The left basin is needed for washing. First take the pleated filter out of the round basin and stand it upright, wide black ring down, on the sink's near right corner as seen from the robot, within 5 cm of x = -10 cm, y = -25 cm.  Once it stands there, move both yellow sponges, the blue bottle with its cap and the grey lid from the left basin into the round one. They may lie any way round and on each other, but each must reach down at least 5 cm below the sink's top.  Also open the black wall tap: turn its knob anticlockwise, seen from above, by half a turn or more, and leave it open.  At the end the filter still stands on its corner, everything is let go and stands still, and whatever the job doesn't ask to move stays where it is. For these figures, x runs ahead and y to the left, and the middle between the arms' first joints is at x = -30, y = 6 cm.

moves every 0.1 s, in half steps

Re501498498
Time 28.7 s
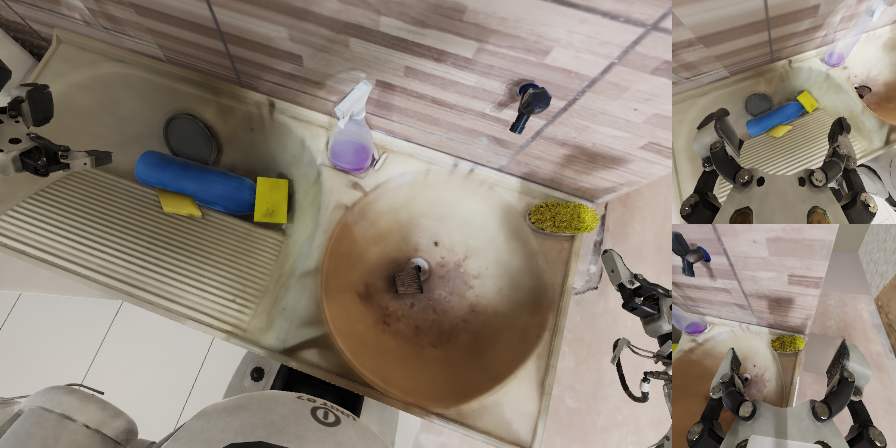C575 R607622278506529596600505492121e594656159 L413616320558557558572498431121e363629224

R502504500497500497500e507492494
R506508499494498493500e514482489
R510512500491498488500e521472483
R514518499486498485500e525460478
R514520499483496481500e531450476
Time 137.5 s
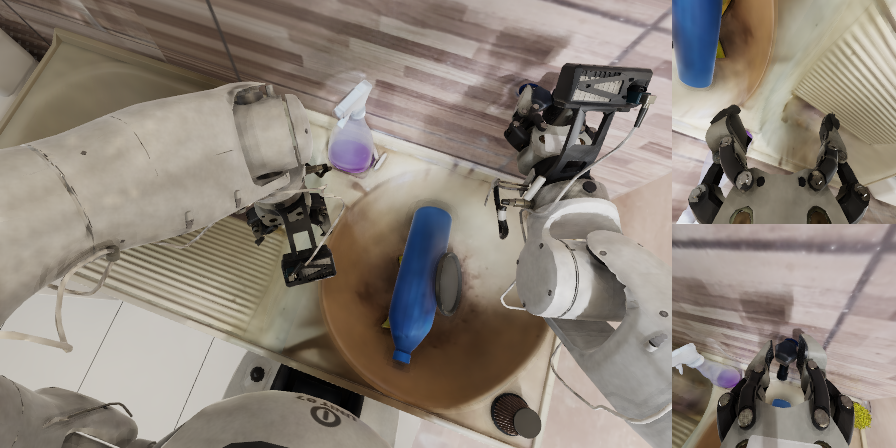C575 R565601326502518598600502498032e582550195 L484648288503598483403499477099e439539250

R502498500500464500490
R500498500500464500490
R500500500500464500490
R500500498500464502490
R500498498500464502490
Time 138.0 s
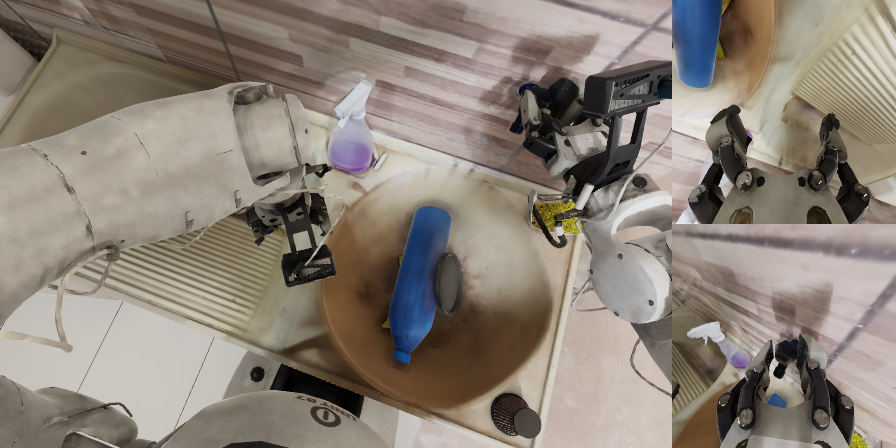C575 R563601325469518593595502531032e589555193 L484648288503598483403499477099e439539250

R500498500500464502490
R500498500500464500490
R500500500500464500490
R500500498500462502490
R500498498500462502490
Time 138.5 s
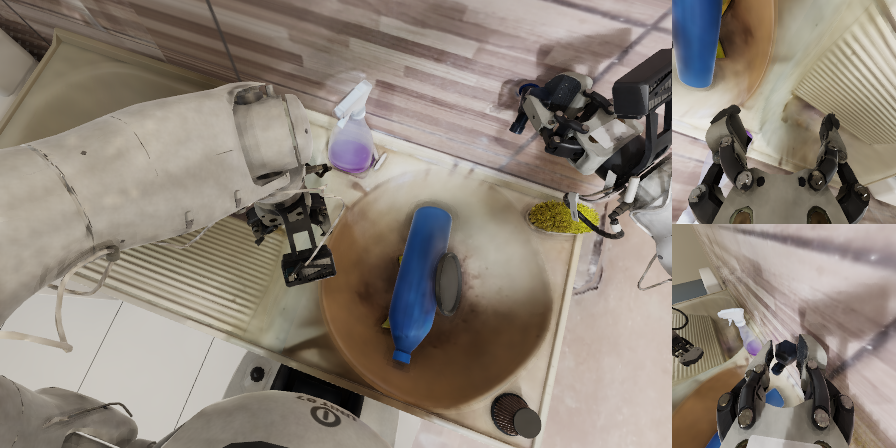C575 R562601324440518578579502561032e593562199 L484648288503598483403499477099e439539250

R500498498500464502490
R500500500500468500490
R500500500500472500490e517548537
R500500500500484502490e515534519
hold
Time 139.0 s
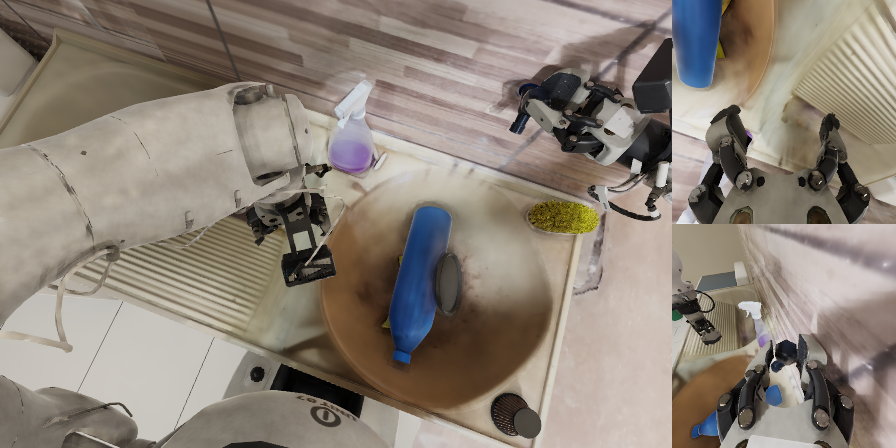C575 R561601323424518562563502577032e596570206 L484648288503598483403499477099e439539250

R500498502500500502514
R500498502500500500512
R500500502500500500509
hold
hold
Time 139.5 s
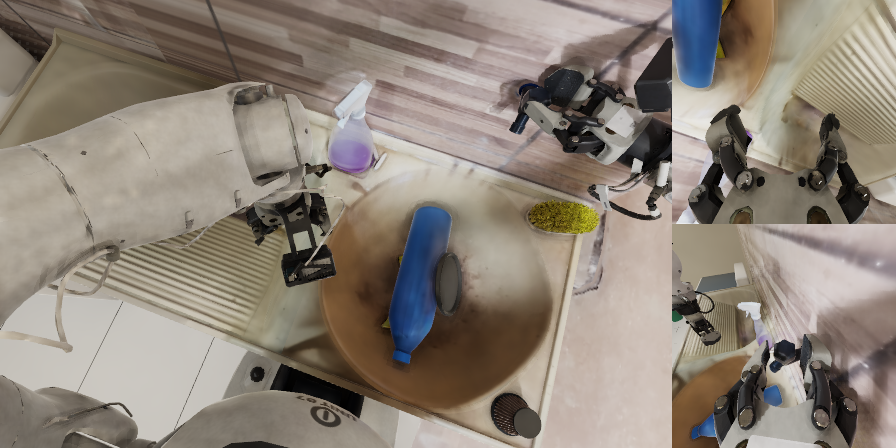C575 R561601323424518562564503577043e596570207 L484648288503598483403499477099e439539250

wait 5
R518500481500506500500
R537500465500510500500
R550498449500520500500
R546496442500530500500
R528494452500520500500e529504415
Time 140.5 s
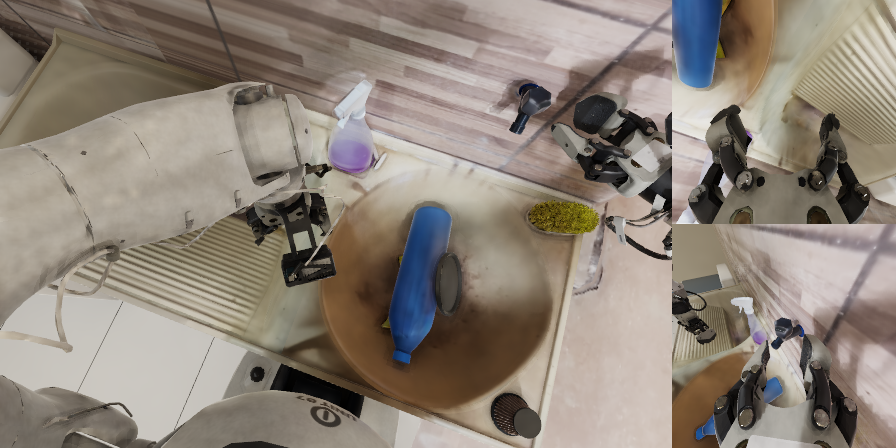C575 R570601314434518573575502566043e601568191 L484648288503598483403499477099e439539250

R521490450500514500522e527514422
R528486444500516500522
R533482432500518500514
R521488458500512500500
R519488459500510500522
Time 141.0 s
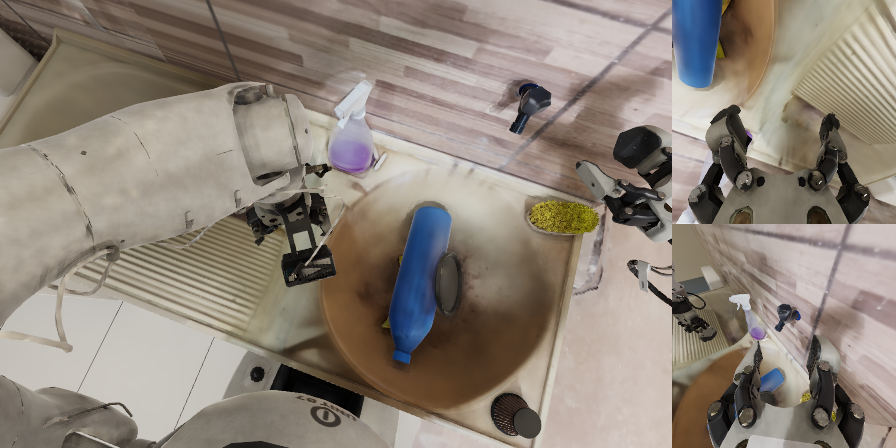C575 R577599302445519581583502556068e605571172 L484648288503598483403499477099e439539250

R523490451498512500522
R527486450500514500514
R521486458500512500500
R510492475
R508494480500504500514
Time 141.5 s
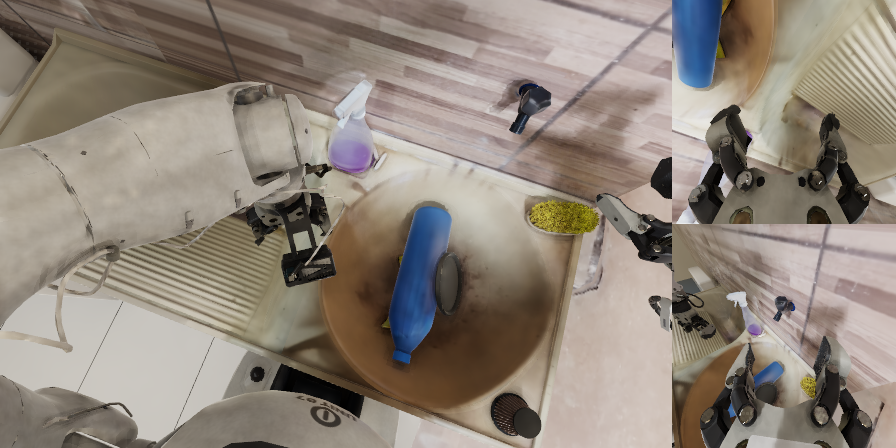C575 R582597293452520585587502549088e606575159 L484648288503598483403499477099e439539250

R509498479498506500514
R509496479500506500509
R508496482e503520477
R507498486500504500500e502518481
R507498488
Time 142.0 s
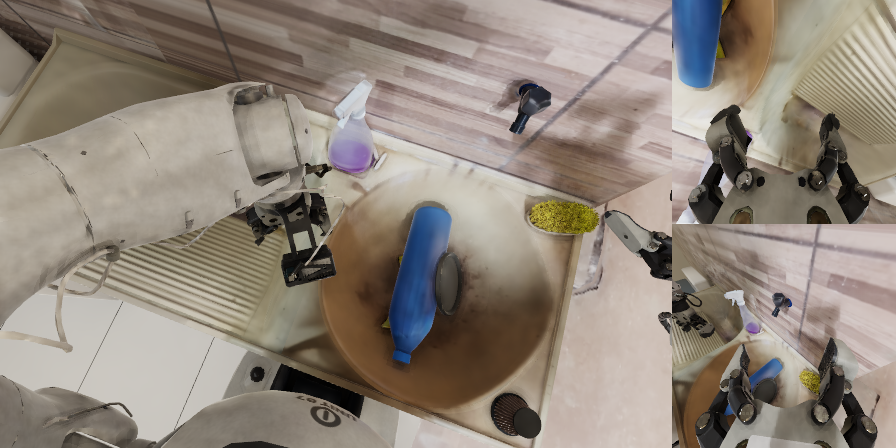C575 R584596289456521587589502545099e605578153 L484648288503598483403499477099e439539250

R503498487
R505498488500504500500
R504500489
R501500494
hold
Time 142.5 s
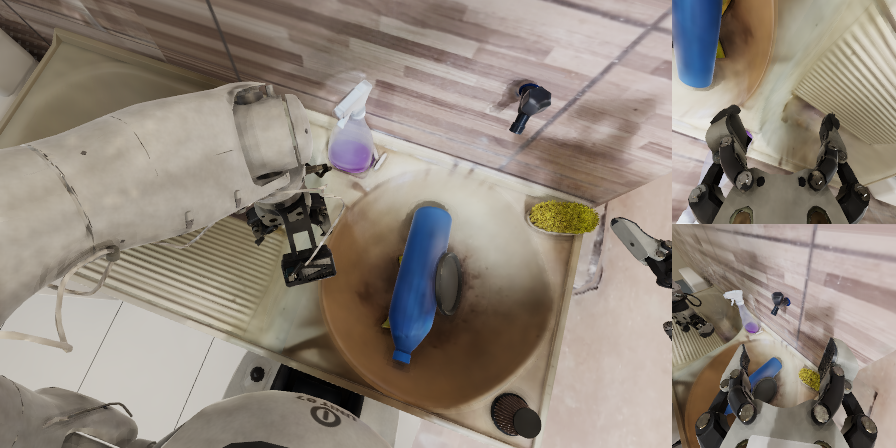C575 R585595287457521588590502543099e605579151 L484648288503598483403499477099e439539250

hold
hold
hold
hold
hold
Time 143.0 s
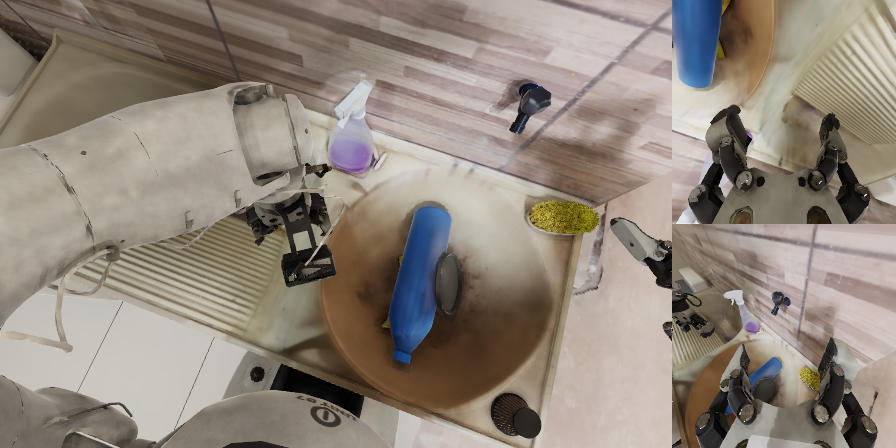C575 R585596287457521588590502543099e605579151 L484648288503598483403499477099e439539250

hold
hold
hold
hold
hold
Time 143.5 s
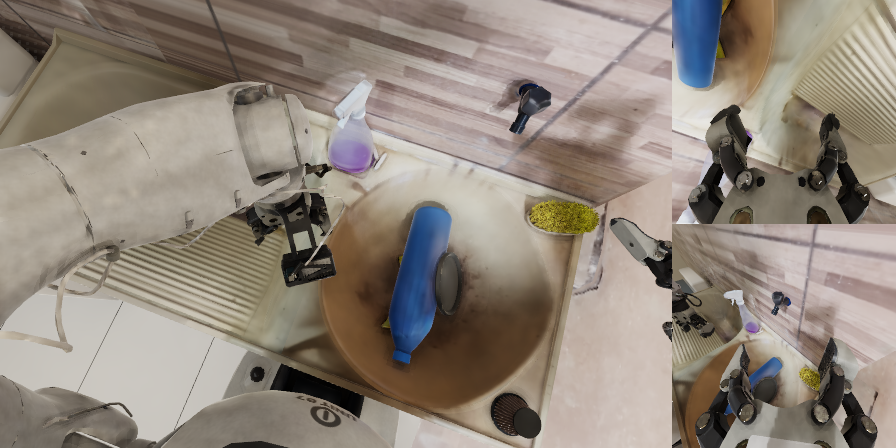C575 R585596287457521588590502543099e605579151 L484648288503598483403499477099e439539250

hold
hold
hold
hold
hold
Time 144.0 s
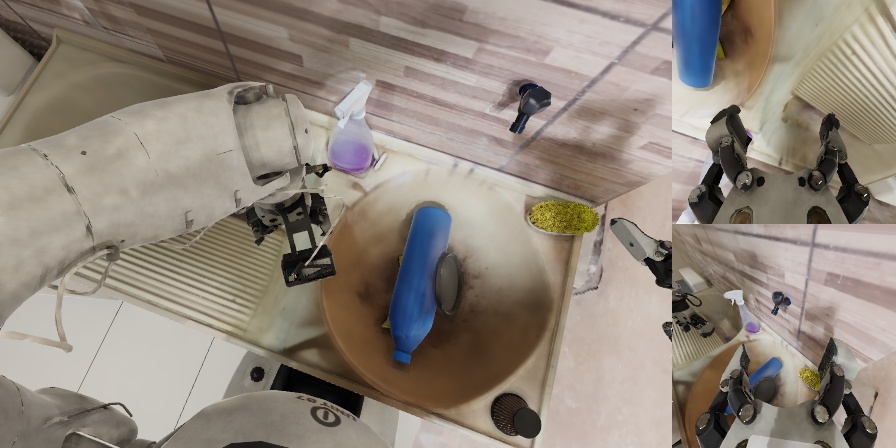C575 R585596287457521588590502543099e605579151 L484648288503598483403499477099e439539250

done
